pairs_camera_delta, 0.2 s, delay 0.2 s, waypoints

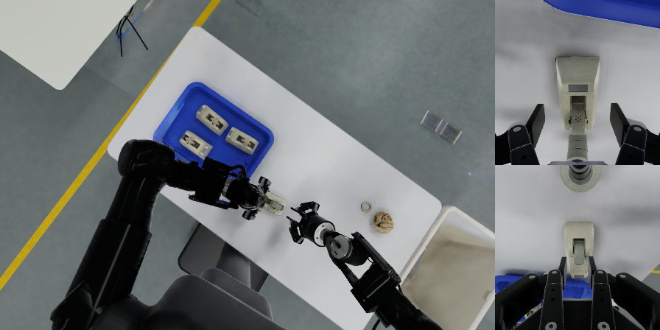R 149 162 882, -37 -16 91, -44 90 -2, 29. L 52 120 923, 30 18 93, 43 -90 3, 71. Camera 1003, 0 -3 -100

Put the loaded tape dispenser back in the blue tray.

R: position x=+14 y=+8 z=-12 rotation rx=-0.2 ry=-0.5 rz=-0.3 grip=-1 | L: position x=+0 y=+0 z=+0 rotation rx=-0.3 ry=+0.0 rz=-0.2 grip=+2
